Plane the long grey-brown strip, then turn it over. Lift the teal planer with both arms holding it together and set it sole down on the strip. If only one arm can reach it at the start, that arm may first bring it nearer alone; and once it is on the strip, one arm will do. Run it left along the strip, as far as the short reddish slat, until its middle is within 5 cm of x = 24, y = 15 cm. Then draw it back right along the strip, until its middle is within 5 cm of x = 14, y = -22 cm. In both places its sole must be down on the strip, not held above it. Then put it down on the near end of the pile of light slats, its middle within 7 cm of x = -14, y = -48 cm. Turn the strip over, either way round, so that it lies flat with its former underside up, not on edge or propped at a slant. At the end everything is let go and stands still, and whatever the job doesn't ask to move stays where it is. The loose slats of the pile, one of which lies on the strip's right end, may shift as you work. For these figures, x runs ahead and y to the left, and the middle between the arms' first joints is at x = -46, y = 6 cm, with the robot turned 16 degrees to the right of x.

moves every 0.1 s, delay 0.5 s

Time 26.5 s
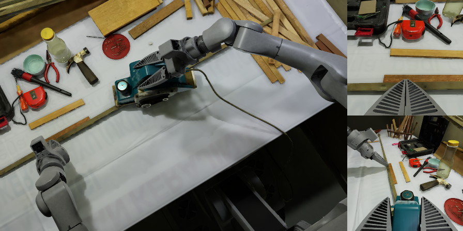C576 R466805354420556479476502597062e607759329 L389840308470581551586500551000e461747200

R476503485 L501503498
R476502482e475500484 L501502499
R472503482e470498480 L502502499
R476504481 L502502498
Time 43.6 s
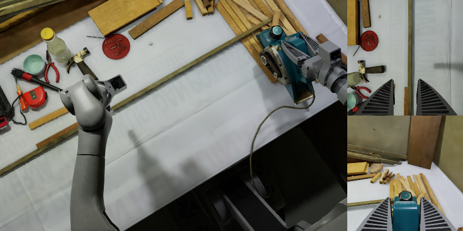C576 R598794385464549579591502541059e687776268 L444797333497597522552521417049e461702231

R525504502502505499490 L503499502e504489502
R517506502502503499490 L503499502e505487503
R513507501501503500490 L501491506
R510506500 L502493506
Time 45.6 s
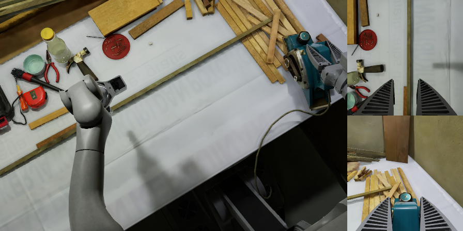C576 R620803385478548585597502524059e686778248 L443797332497598522552520417049e465691234

R502499501 L504499502
R502499501 L504499502
R501498501 L503498502
R501498501 L503498502
R502499501 L503498502
R501498501 L503499502
R501498501 L503499502
R502499501 L503499502
R501499501 L503499502
R501498501 L503499502
R502498501 L502499502
R501499501 L501499501
R501499501
R502501501
R502503501
R501503501
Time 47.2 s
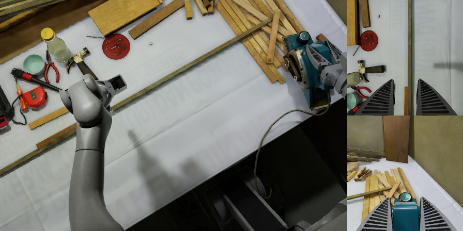C576 R620803385478548585597502524059e686778248 L443796333497597522551521417049e465691234

R501505500
R501507500
R501507499
R502508499
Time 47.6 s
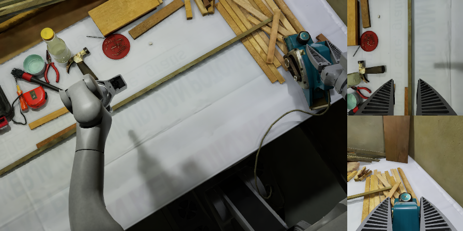C576 R620803385478548585597502524059e686778247 L443796333497597522551521417049e465691234

R502510498
R501511498
R501512497
R501514496
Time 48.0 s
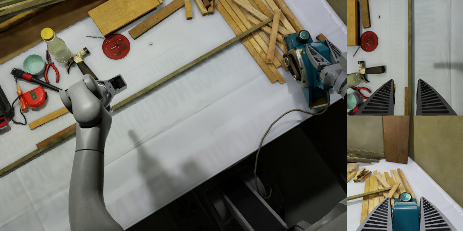C576 R620803386478547586597501524059e686778247 L444796333497597522551521417049e465691234

R501515496
R501516495497500498490
R501517495497500498490
R502516496
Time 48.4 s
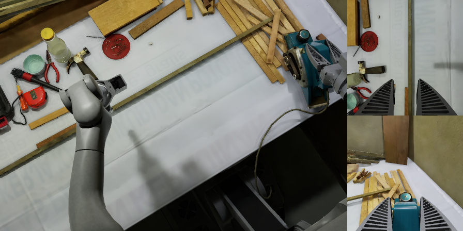C576 R620803387479545587597501523059e686778246 L444796333497597522551521417049e465691234

R501515497
R500500500500500500490
R500500500
R500503499
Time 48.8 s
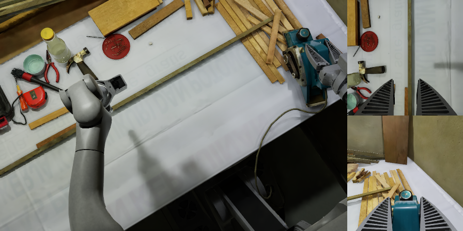C576 R620806386479546586597502523058e686778245 L444796333497597522551521417049e465691234

R500504499
R500504498
R500504498500500499533
R500505498500500499533
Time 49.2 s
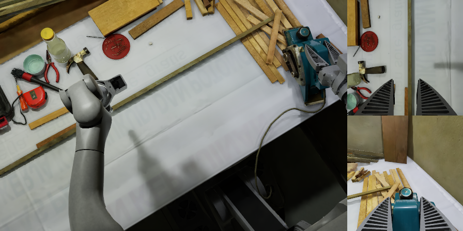C576 R621806387479546586597502523058e685778245 L444796333497597522551521417049e465691234

R501492494499499499528
R501480489499499498507
R492473485499495496500
R481470483498492495500
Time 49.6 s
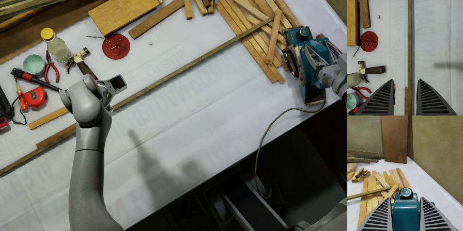C576 R620806387479545587597502522061e685778245 L444796333497597522551521417049e465691234

R471486490499489493500
R464500500500487492500
R464508503500487492500
R464510504500488493500
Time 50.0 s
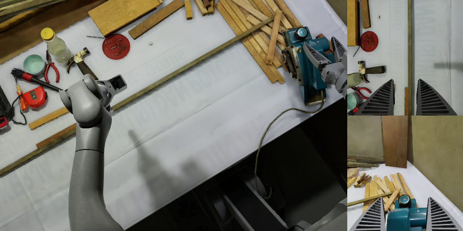C576 R619795385477544587597503524089e687777248 L444796333497597522551521417049e465691234

R465512505500488493500
R466511507500488492500
R481509504500493494500
R480509504501492494500
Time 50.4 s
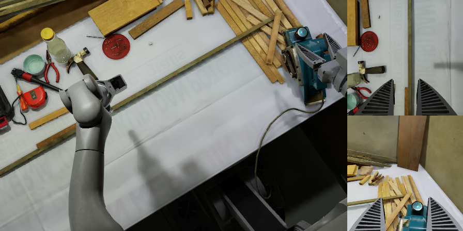C576 R606790384467546583592496539089e689775259 L444796333497597522551521417049e465691234

R471514503500489493500
R467512507500489493500
R482507506501493495500
R481505506501493495460
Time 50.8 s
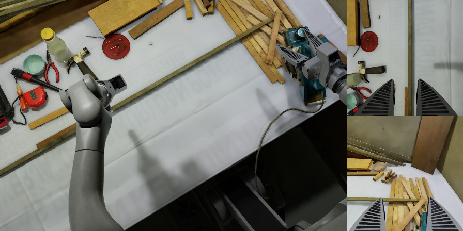C576 R594792387459547578586490551089e690772272 L444796333497597522551521417049e465691234

R473511506501490494460
R467510508501489493471
R482505507501494495500
R482502508502493496500e491494521
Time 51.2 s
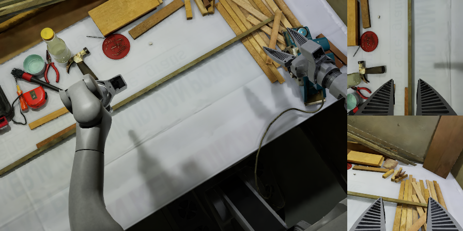C576 R582795388452550572578485561089e689768283 L444796333497597522551521417049e465691234

R473510506501490494500e487494526
R469507511502489493500
R484498513503494495500
R484494515503494496500e482506518
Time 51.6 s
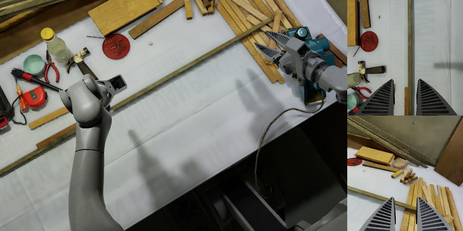C576 R571798390447552567569481570043e686764294 L444796333497597522551521417049e465691234

R475507510501491494500e473514521
R469506511501489494500
R468500514503489493500
R469503512502488491500
